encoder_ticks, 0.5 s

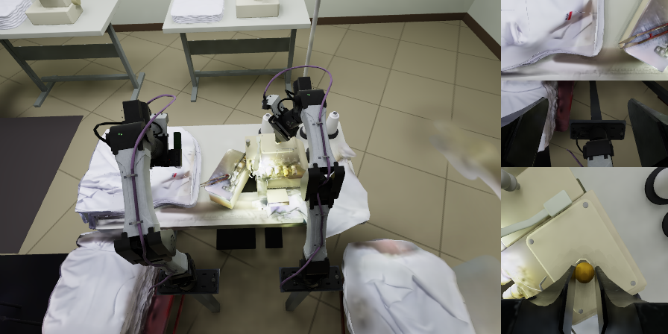R joints 3 123 137 -83 -32 -50, 444 -122 231, 28 55 -79, 86 -50 -4, 21. L joints 10 86 111 -86 5 9, 282 251 305, 49 0 -87, 0 -100 0, 87. Camera -195 -23 970, 57 1 -82, -2 -100 -2
2077,3443,3607,1104,1683,1478,21,2165,3028,3312,1066,2106,2148,87

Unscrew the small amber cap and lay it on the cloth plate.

2197,3230,3393,1320,1853,1855,10,2165,3028,3312,1066,2106,2148,87
